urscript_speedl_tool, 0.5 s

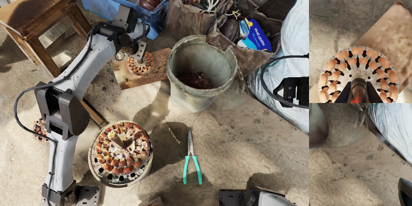R 359 405 213, 3 88 48, 100 -2 -2, 98. L -73 570 496, 25 84 48, 89 -1 -45, 16. Camera 723, -2 91 42, 100 2 0

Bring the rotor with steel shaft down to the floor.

speedl(in_tool([0.000, 0.000, 0.000, 0.00, 0.00, 0.00]), a=5) # right
rq_move(0) # right
speedl(in_tool([-0.024, 0.029, -0.088, -0.03, 0.01, 0.05]), a=5) # left
rq_move(255) # left
